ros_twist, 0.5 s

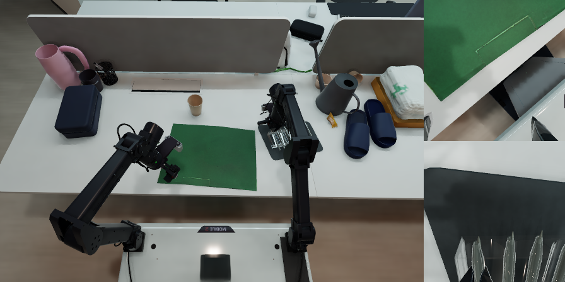R 472 -273 49, -8 -3 -100, 22 -98 1, 8. L 228 174 166, 7 -28 -96, -64 -75 17, 80. Camera -102 11 958, 49 0 -87, 0 -100 0

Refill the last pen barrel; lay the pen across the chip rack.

right_twist: {linear: {x: 0.001, y: -0.001, z: 0.000}, angular: {x: 0.00, y: 0.00, z: 0.00}}
right_gripper: {position: 0.000}
left_twist: {linear: {x: 0.000, y: 0.000, z: 0.000}, angular: {x: 0.00, y: 0.00, z: 0.00}}
left_gripper: {position: 0.080}
